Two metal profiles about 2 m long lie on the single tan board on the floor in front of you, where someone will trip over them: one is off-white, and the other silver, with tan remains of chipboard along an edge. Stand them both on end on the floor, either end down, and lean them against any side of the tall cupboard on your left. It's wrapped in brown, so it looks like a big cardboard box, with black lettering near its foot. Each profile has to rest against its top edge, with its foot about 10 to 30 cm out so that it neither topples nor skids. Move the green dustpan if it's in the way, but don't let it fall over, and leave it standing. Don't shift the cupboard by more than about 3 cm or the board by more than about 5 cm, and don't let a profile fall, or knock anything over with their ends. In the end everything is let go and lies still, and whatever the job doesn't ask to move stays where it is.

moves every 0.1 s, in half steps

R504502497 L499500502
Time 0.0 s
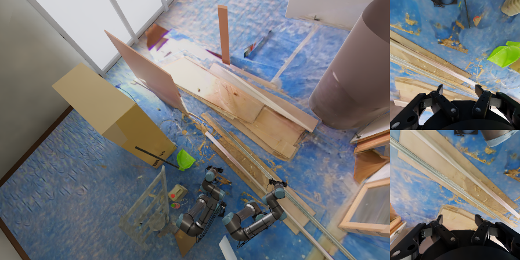C566 R592999328513588546403502523088 L453999364513589545404500527088

R509506495 L496498503
R530518483496496498500 L487494514
R550532470494492499500 L478488523
R581550446488484497500 L461478541502498501500
R609568425484478497500 L443472555
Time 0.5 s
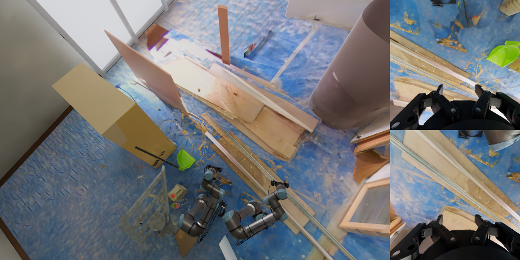C566 R597999325512589544402503520088 L450999366512589545404500527088

R629580402478472496500 L426466567504496500500
R639588385474466494500 L412462573504494500500
R642588368471462495500 L400460574506492501500
R642588355469460494500 L394460574506490501500
R638586344469460494500 L388462568508490502500
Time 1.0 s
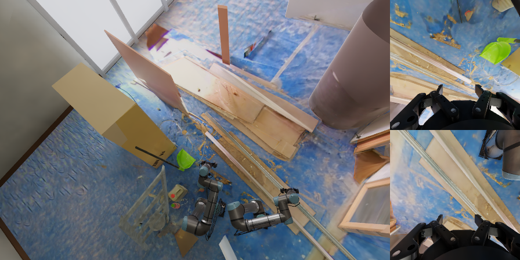C566 R618999308508594534400508502088 L437999376511588547403499524088

R635584338469460494500 L383464564508488502500
R632582330471462495500 L378466557511486501500
R627580326471462495500 L371468552513486502500
R625578320471464495500 L368472544514482502500
R621576316471464495500 L365474537514482502500
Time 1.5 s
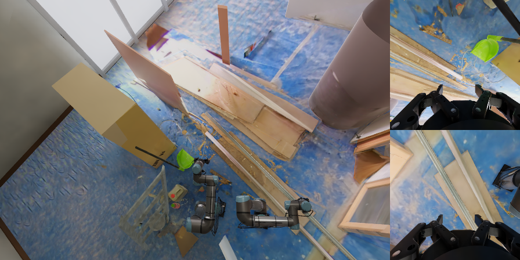C566 R638999283505598520402509481088 L419999385506585552401497517088

R619576311474466494500 L363478528516478503500
R616574307474466494500 L359482521519476502500
R613572304476468495500 L356484513521472503500
R610572302476468495500 L353488505522470504500
R605572298478470496500 L351494497524466505500
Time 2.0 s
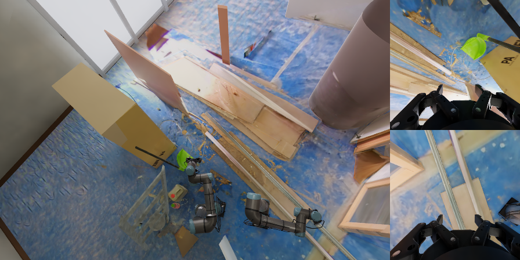C566 R656999254506600508408509463088 L398999388498579561400495503088

R603572297478472496500 L349498492526464506500
R600570295478474496500 L346500484531458506500
R599570292480474495500 L343504476532456507500
R596570293480476495500 L342506469535450506500
R594570294482476496500 L341510462539448507500
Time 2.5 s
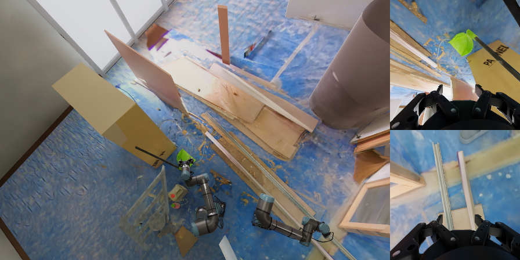C566 R671999224508600498414506449088 L375999386481568570402493480088

R586570302482478496500 L345512457541444506500
R580568308484480497500 L349514455541442506500
R573568320486482498500 L357516452543440507500
R567566331486484498500 L362516450543440507500
R561568343488486497500 L370518451545440508500
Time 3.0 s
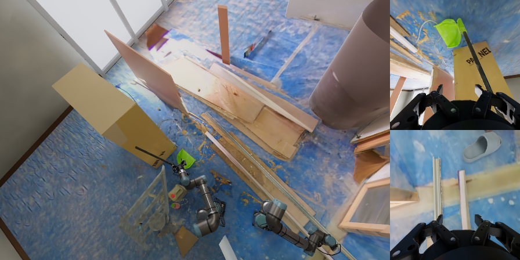C566 R683999196510599491420503440088 L352999380457551574413497451088

R556568354490486498500 L377518452546440506500
R549570368490488498500 L385520454544440505500
R544572379492490498500 L392520457543442507500
R536574402492492498500 L407520467537448506500
R529574421494494499500 L421518476533456505500
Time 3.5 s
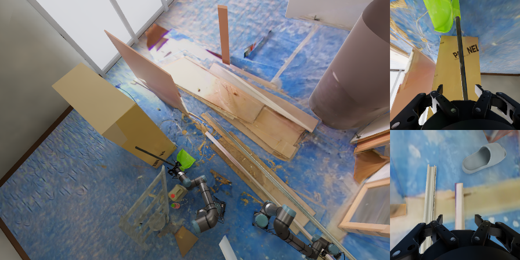C566 R690999177512598487424501436088 L335999374433533567431508428088

R519562447496496498500 L444514487522470504500
R512548466 L462512495514480502500
R508530479 L479508499508490502500
R502518490 L488506501504494500500
R500510496 L494504499
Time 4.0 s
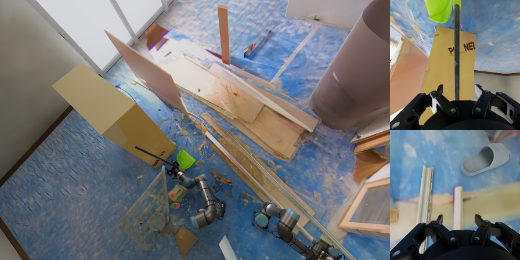C566 R692999172512598486424500434088 L329999372426527562439513422088

R499506497 L497502501
R501504498
hold
hold
hold
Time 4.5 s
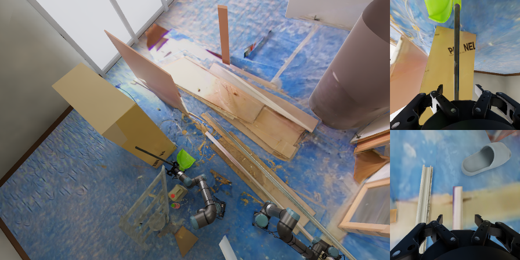C566 R692999172512598486424500434088 L329999373426527561440514421088

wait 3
L496500505
L492502507
L474508523500500500468
L458514537500500500468
L444518548500500500468
L435522558
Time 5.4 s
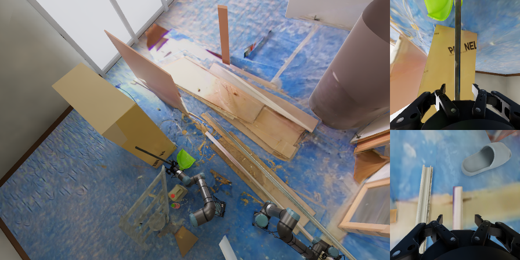C566 R692999172512598486424500434088 L325999377426527561440514421068

L437522554500500500460
L442520548500500500460
L457514535500500500460
L471510524500500500460
L482504514500500500460
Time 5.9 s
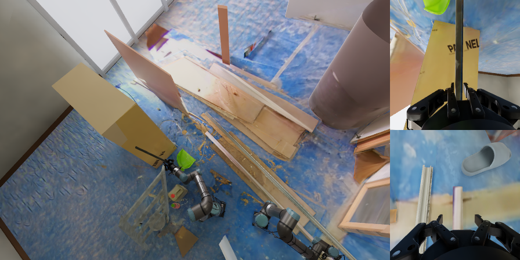C566 R692999172512598486424500434088 L317999383426527561440514421025

L490502506500500500471
L495500502499500502479
L496500500499500502479
L498496499500500500479
L499494497
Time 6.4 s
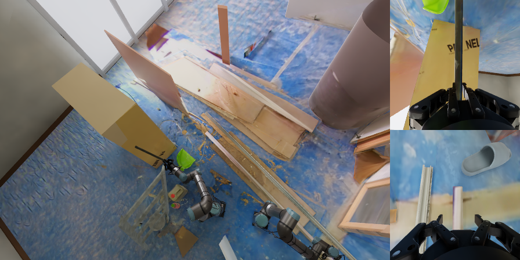C566 R692999172512598486424500434088 L317999384426527561440513421021

L503484495
L507476490
L510468489
L510464487
L510468489
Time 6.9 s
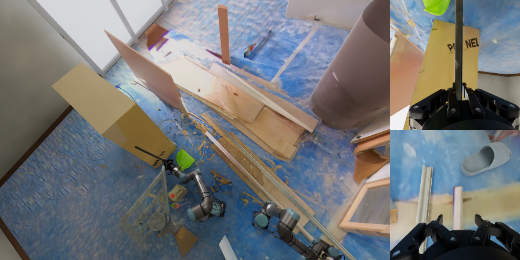C566 R692999172512598486424500434088 L317999383426528561440513421021

L510474494
L507480494
L505486498
L504490497
L503492499
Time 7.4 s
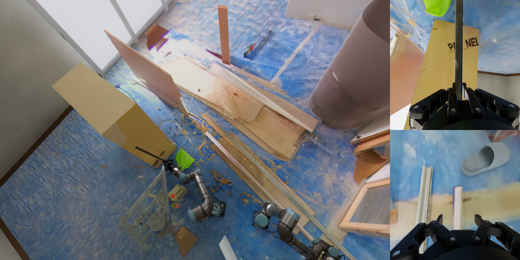C566 R692999172512598486424500434088 L318999382426528561440513421021

L503492499
L503494499
L500496500
hold
hold
